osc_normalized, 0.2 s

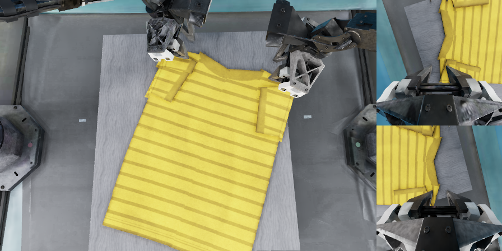R 152 -178 122, 12 44 -89, 97 -26 0, 40. L 206 10 120, -13 -44 -89, -96 27 1, 41. Camera -176 -11 790, 29 3 -96, 1 -100 -2

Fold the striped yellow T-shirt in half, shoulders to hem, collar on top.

[0.000, 0.000, 0.000, 0.000, 0.000, 0.000, -0.21, 0.001, 0.003, 0.000, 0.000, 0.000, 0.000, -0.20]
